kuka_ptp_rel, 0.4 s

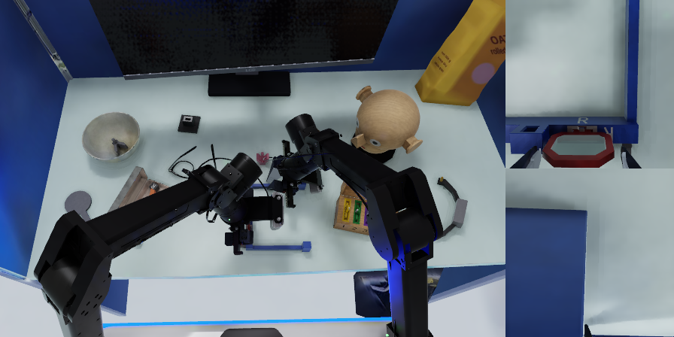R joints 23 126 88 -39 -28 115, 394 -59 14, 2 50 -86, -100 1 -1, 19. L joints -42 111 80 -46 11 47, 275 1 56, 1 -28 -96, -100 3 -1, 55. Camera -4 -5 864, 46 -1 -89, -2 -100 0

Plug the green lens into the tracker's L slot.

R: PTP_REL {A1 -0.25, A2 -6.26, A3 0.56, A4 -4.82, A5 1.51, A6 -10.05}
R: GRIP(19.2)
L: PTP_REL {A1 0.59, A2 -2.94, A3 2.26, A4 -5.35, A5 0.12, A6 0.56}
L: GRIP(53.6)
